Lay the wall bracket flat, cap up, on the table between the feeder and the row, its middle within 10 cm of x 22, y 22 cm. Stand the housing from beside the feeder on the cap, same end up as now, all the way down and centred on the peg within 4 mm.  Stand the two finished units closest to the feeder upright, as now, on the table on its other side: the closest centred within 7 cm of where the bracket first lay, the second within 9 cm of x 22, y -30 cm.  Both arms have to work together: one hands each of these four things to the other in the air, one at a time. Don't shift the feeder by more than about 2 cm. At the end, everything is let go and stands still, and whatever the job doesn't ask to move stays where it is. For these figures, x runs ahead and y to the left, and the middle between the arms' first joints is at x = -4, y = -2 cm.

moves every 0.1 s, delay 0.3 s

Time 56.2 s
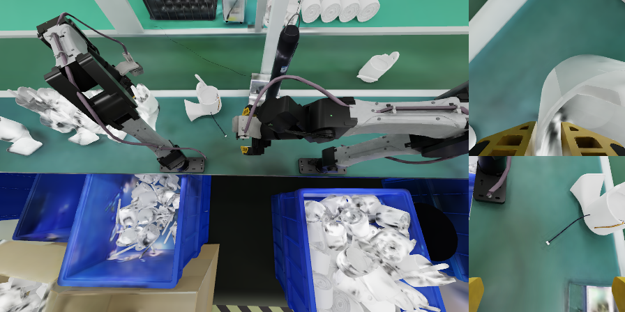C574 R502617308432569524499466594093 L398631360520598507569491428016

R485490493503485493500 L532482487504499503490
R482490494503483492500 L540480486505500503490
R481491493504482491500 L541477487506499503490
R482492493504481492500 L540478487506498502490
R482493492504481492500 L540481487506498502490
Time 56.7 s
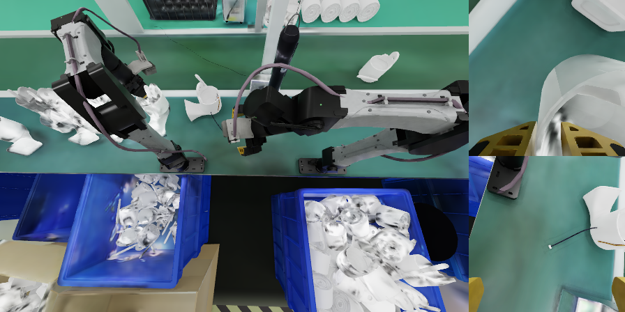C574 R497615305437576516479464591093 L413627357519598506568492427016

R483495491504481492500 L539483486506498501490
R483496491504481492500 L539483486506498500490
R485498490504481492500 L538484485506499499490
R485499489503480492500 L539486485505499499490
R487500488503480492500 L539488484504499498490
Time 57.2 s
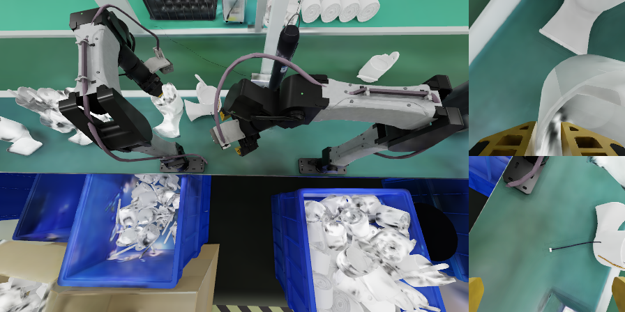C574 R492615303447584508455464582093 L430621354517598511565497424016

R487500487503480493500 L539489483503499498490
R488502485503479493500 L537492482501499498490
R488502484503479492500 L537493481501499498490
R489504482503478492500 L536496480500499498490
R490505482503479492500 L535497479499499498490
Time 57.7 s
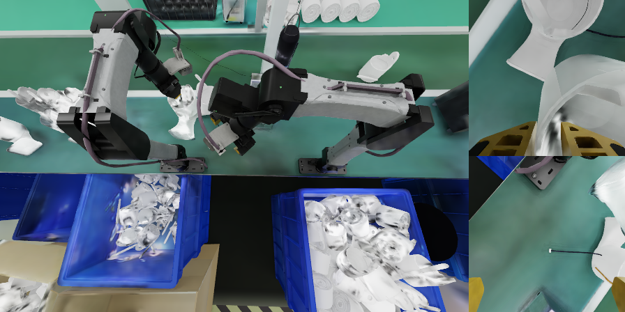C574 R489617302457590503435467569093 L448619350519597512561498421016

R492505482503479492500 L534500480499499499490
R492505482502479492500 L533502481499498500490
R493506482502479493500 L532505481499497501490
R494508482502479492500 L532507482499497501490
R497509481501479491500 L531510482499496503490
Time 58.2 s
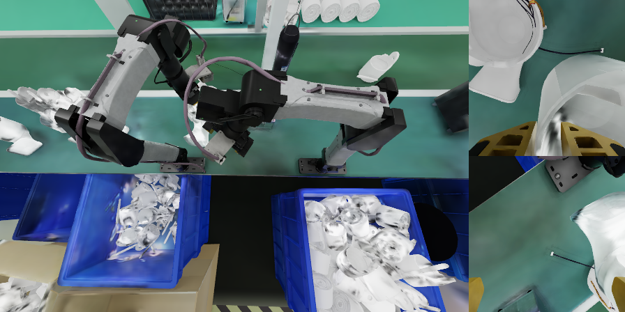C574 R488619297469595500418474550093 L465620343520598506556494417016

R497510482501479491500 L531512483499495504490
R496507485500484495500 L518507489500494503490
R499508486499486495500 L516506491502493502490
R503509487499488494500 L516505492503493502490
R503511486499488493500 L518506490503495502490
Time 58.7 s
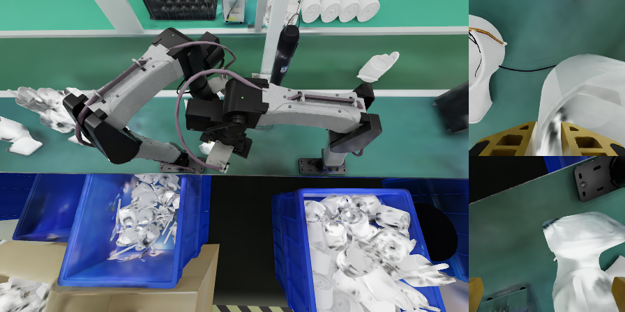C574 R488623293482598498406483530093 L480626335516599502554493416016

R501510487499491494500 L510504494502495501490
R500511489498493495500 L508502496503495501490
R500510491498496497500 L509500497504495500490
R501510491498497497500 L510501496504496500490
R504513491498497496500 L508501497504496500490
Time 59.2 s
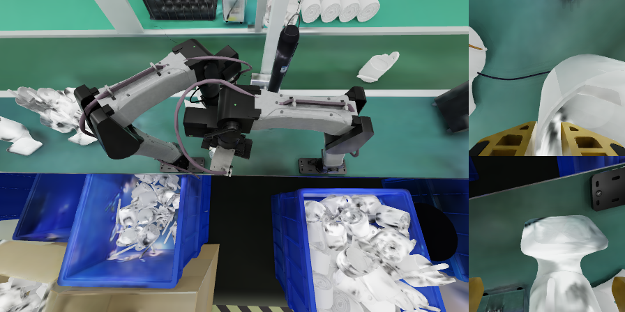C574 R490626291488599497402489519093 L486629332512599503558495419016

R503512491498497496500 L506500498503496500490
R503511491498497497500 L506500498503497500490
R503509491498497497500 L507500498503497500490
R503509491498497497500 L507499498504498500490
R502506491498498498500 L504498500503498499490
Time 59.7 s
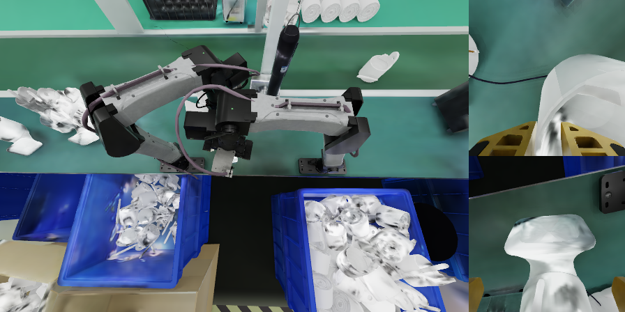C574 R491629291492600497402492518093 L490631330510599505561498420016

R501505491498498499500 L502497501503498499490
R501503491498498499500 L501496502503499499490
R501502491498498499500 L501496502
R501501491498498499500 L501496502
R501501491498498499500 L501496502
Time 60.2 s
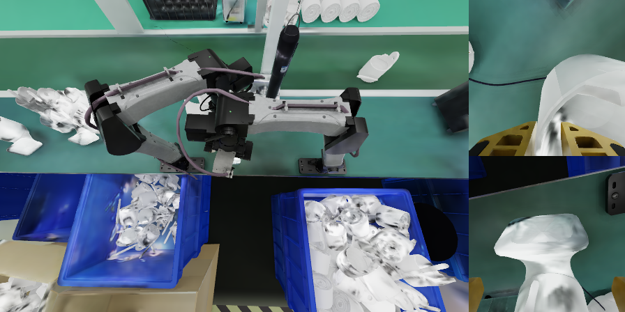C574 R491632291493600497402494517093 L492632329509599507562500422016

R501501492 L501496501
R501501495 L501496501
R501501497 L500496501
L500496501
L500496500
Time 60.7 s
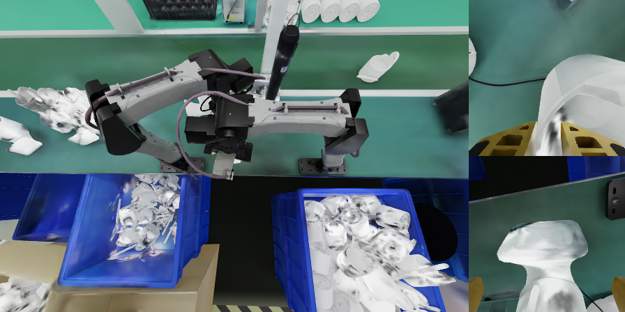C574 R491632289493600496401494516093 L492632329508599508562501422016

L500496500
L500496500
L500497500
hold
hold
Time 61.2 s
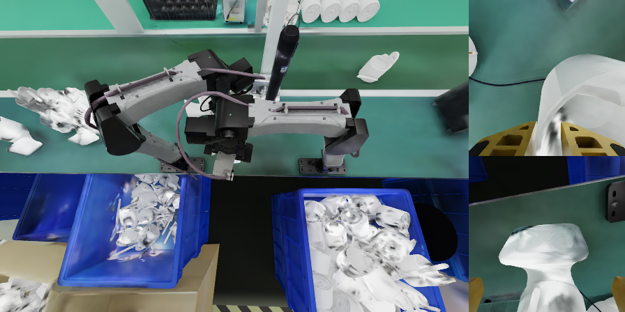C574 R491632289493600495401494516093 L492631329509599509562501422016

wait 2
R501506498500496501500
R502512496500491501500
R504510496500492500500
R503499497500495502500
R500492499500498504500
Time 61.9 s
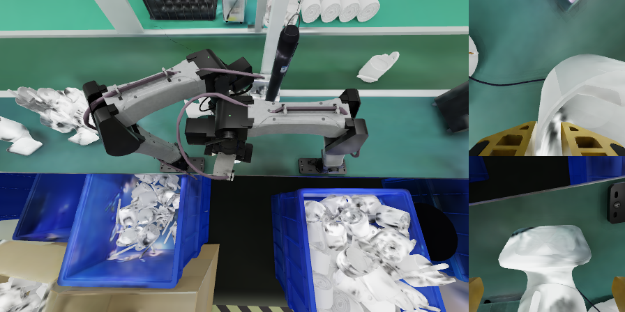C574 R492634289495600495401495514093 L492631329509599509562501422016

R500491500500499504500
R500490500500499504500
R500490500500499504500
R500491500500500503500
R500493500
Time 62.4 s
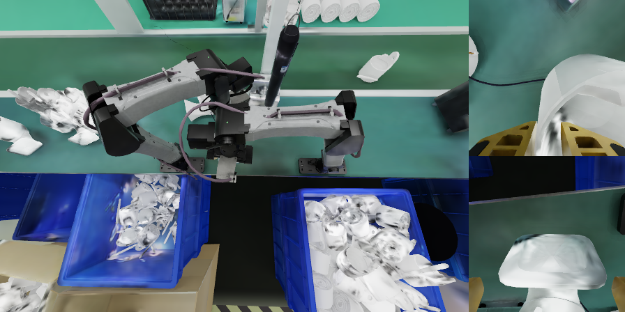C574 R493637288497600495400498509093 L492631329509599509562501422016

R499501500
R499506500
R499510500
R500512500
R500516499
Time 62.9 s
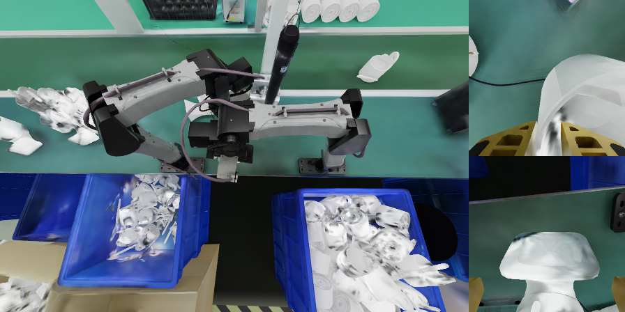C574 R492636288494600495401494508093 L492631329509599509562501422016

R500518499
R501517499
R501515499
R500512499
R500510500
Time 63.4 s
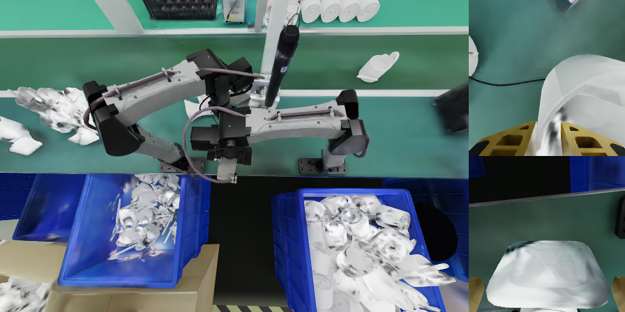C574 R492642287494600495401494508093 L492631329509599509562501422016

R500510500
R500511500
R501511499
R500508499
R501505500
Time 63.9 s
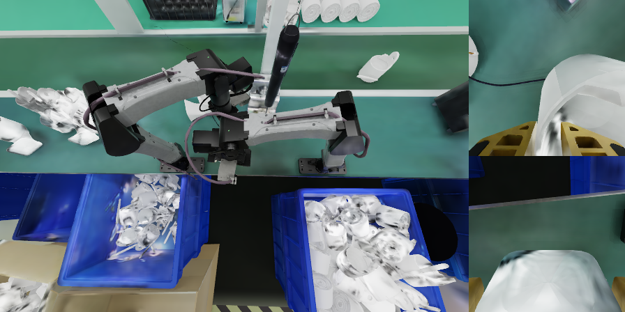C574 R491646287493600495401494508093 L492631329509599509562501422016

R500503500
R500504500500500499477
R500504500500500499477
R501504500500500499483
R501504500500500499482
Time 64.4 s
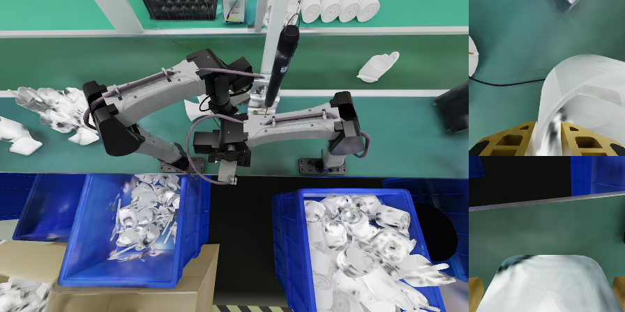C574 R491648287493600495401494508091 L492631329510599509563501422016

R501504500500500499482
R501504500
R501504500
R501504500
R502504499
R502503499
R502502498
R502502498
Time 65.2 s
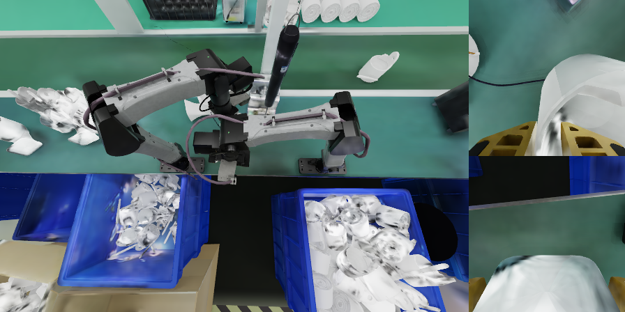C574 R491648287493600495401493508088 L492631329509599510563502422016

R502502498
R502502498
R501502498
R501501498
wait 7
L500501500500500500518
L500500500500500500518
L500500500500500500515
R497497507504501501490
R497496511505501501490 L500503500
R496496511505501501490 L500503500
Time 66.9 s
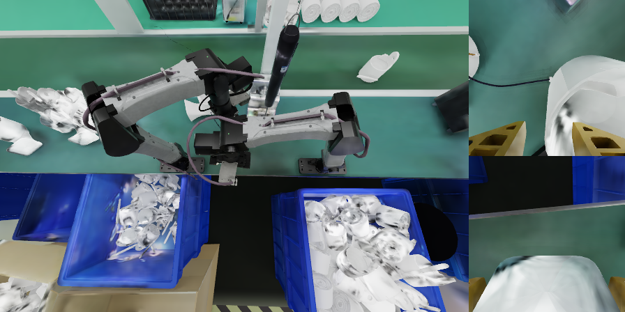C574 R492649285495599490400495507088 L492630329510599510562501421033

R496496510505501502490 L499503500
R496496508504501502490 L499503500
R496495506503501502490 L503489502
R497495504 L507475504
R497496502 L505466508501497498500
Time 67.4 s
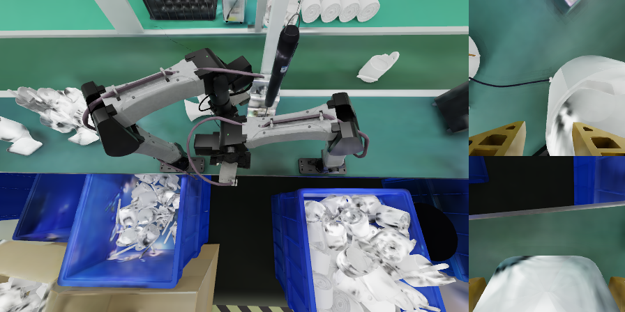C574 R492650285495600492400496507088 L492630329510599510562501421033

R498498500 L500468510502495497500
R512498495500508501490 L485479513501489497500
R525498490501515502490 L474487518501485497500
R539497490501521502490 L464493518501482497500
R545493489501524503490 L459495514502482497500
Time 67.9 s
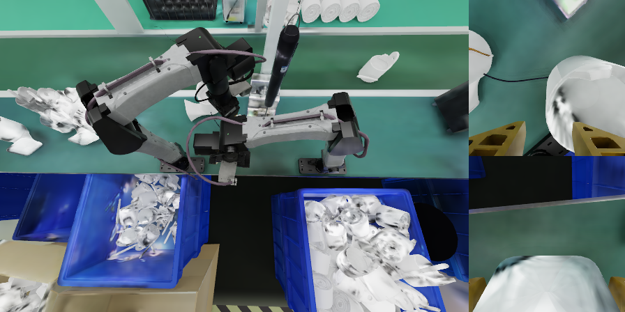C574 R492649287494600494400495508088 L492619331512599511564501423033

R544491494500525504490 L456501509501482498508
R545494498500525503490 L455507507500482499509
R546498502499523502490 L455509506499481500500
R545500504498522502490 L456509505499481499500
R531500503498515501490 L472508502499488500500
